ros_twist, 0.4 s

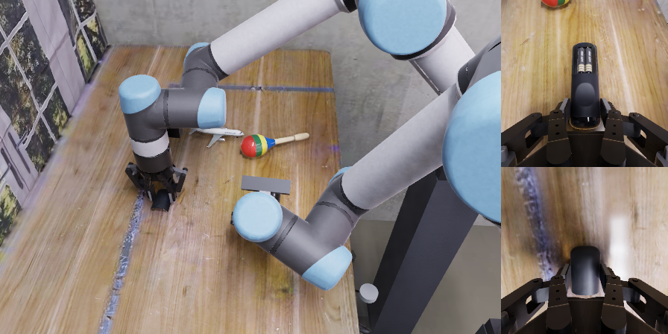R 718 -83 23, 0 0 -100, -100 9 0, 37. L 477 -10 25, -5 -57 -82, -100 9 0, 39. Camera 474 581 806, 4 -70 -72, -100 -6 -1

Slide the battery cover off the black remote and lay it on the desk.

right_twist: {linear: {x: 0.001, y: -0.001, z: 0.001}, angular: {x: 0.00, y: 0.00, z: 0.00}}
right_gripper: {position: 0.056}
left_twist: {linear: {x: 0.000, y: 0.000, z: 0.000}, angular: {x: 0.00, y: 0.00, z: 0.00}}
left_gripper: {position: 0.056}
